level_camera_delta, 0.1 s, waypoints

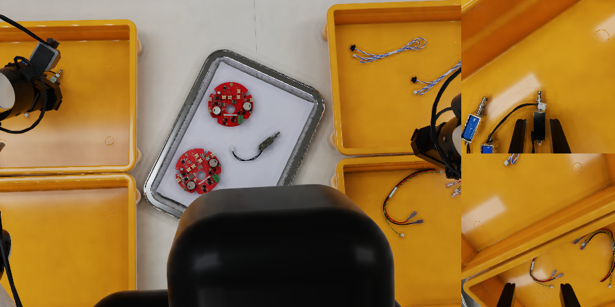R 366 971 156, 0 100 -1, 90 -1 -43, 41. L -367 1073 319, 28 81 52, 84 4 -53, 22. Camera 1105, 0 99 16, 100 0 0

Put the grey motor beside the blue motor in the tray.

R500500499500500500501 L501504500500500500501
